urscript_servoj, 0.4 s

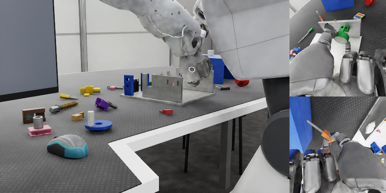R joints 139 -5 -92 108 -24 -24 -23, 448 -292 132, -8 -26 -96, -92 38 -3, 10, tips -47 -87 192, -46 -105 193, -28 -79 94, -8 -80 88, 11 -86 81. L joints 81 -32 -24 109 77 -37 4, 312 -99 90, 36 -92 -17, -52 -5 -85, 37, tips -51 76 191, -51 126 193, -26 85 90, -5 87 85, 13 92 75. Camera -397 926 251, 67 -72 -20, -73 -68 0
servoj([2.4224, -0.0923, -1.6120, 1.8870, -0.4145, -0.4222, -0.3941]) # right
rq_move(228) # right
set_thumb([-0.047, -0.087, 0.192]) # right
set_index([-0.046, -0.105, 0.193]) # right
set_middle([-0.028, -0.079, 0.094]) # right
set_ring([-0.008, -0.080, 0.088]) # right
set_little([0.011, -0.086, 0.081]) # right
servoj([1.4185, -0.5498, -0.4134, 1.9038, 1.3462, -0.6519, 0.0643]) # left
rq_move(157) # left
set_thumb([-0.051, 0.076, 0.191]) # left
set_index([-0.051, 0.126, 0.193]) # left
set_middle([-0.026, 0.085, 0.090]) # left
set_ring([-0.005, 0.087, 0.085]) # left
set_little([0.013, 0.092, 0.075]) # left

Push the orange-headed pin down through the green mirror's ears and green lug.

rq_move(255) # right
servoj([1.4070, -0.5368, -0.4204, 1.8797, 1.3374, -0.6392, 0.0551]) # left
rq_move(191) # left
set_thumb([-0.051, 0.076, 0.192]) # left
